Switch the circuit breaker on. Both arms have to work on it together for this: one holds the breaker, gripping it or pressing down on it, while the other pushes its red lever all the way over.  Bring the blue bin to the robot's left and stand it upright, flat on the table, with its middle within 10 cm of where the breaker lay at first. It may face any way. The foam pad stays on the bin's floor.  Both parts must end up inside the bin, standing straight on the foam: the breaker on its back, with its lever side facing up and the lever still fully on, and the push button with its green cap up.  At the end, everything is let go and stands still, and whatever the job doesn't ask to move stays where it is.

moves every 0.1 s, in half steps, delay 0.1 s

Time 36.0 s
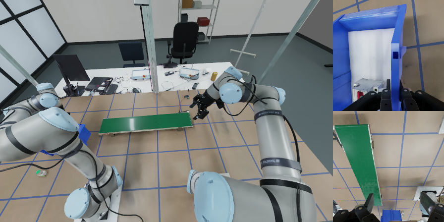C550 R539655366450587495509499400088 L312702374497595470510530595015

L453592514
L475586507
L487580503
L496572498
L499564498
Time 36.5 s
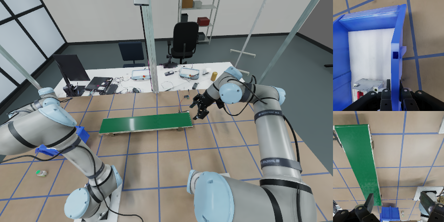C550 R539655366450587495509499400088 L306714376496595470511530595015

L500554497
L500546497
L500532497
L500522497
L502514499
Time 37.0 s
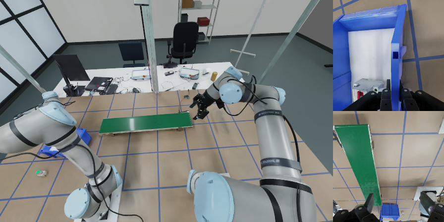C550 R539655366450587495509499400088 L306720376496595470511530595015

L502510499
L502508499
L502506499
L502506499
L503504498
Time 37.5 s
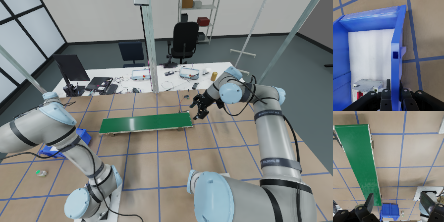C550 R539655366450587495509499400088 L305721376495595470511530595015

L502504499
L502504499499500498529
L503504498499500498529
L503504498499500498529
L503502498499500498529
L502490503499500498525
